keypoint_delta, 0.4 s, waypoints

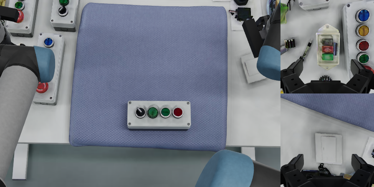R 338 1132 444, 0 100 0, -28 0 96, 85. L -363 1141 436, 0 100 0, 98 0 -21, 85. Camera 1274, 0 96 28, 100 0 0

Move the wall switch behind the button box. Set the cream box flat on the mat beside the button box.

R522563512503501497496501505 L499499502501500500501500500
